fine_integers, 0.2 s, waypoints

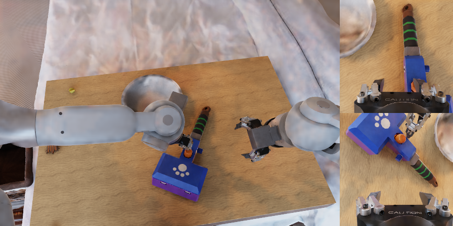R 435 -210 261, 32 23 -92, 90 23 37, 75. L 466 -33 185, 27 -15 -95, -38 -92 4, 58. Camera 86 -6 977, 53 0 -85, 0 -100 0
43454,-20977,26123,17874,23608,5796,7481,46564,-3281,18477,29523,-5822,4567,5755

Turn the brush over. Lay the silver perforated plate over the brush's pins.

43415,-19360,25148,16597,24312,5075,7548,48083,-534,18856,28816,-6475,5743,9748
